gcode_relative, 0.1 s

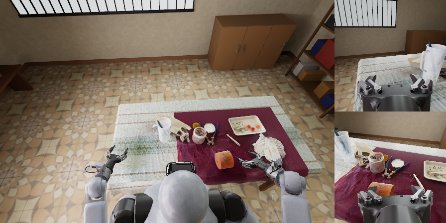R 295 -445 202, 76 31 -58, 37 -93 -2, 90. L 413 324 191, 91 -28 -29, -28 -96 4, 90. Camera -116 49 1173, 63 -4 -77, -7 -100 -1

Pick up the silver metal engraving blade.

T1 G91 G1 X7.1 Y-4.3 Z-0.5 A-1.5 B0.2 C1.3 S89.8
